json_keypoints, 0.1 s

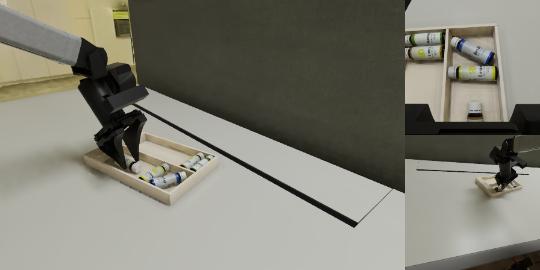R 524 51 22, 20 -57 -80, -97 -24 -7, 35. Camera 308 -485 349, 57 70 -43, 77 -64 -1
{"arm": {"points": [499.8, 118.7, 118.2, 550.5, 57.5, 24.1, 497.4, 44.1, 20.3]}}

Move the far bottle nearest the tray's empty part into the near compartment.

{"arm": {"points": [495.3, 118.7, 155.3, 548.1, 58.3, 61.9, 494.9, 44.3, 57.2]}}
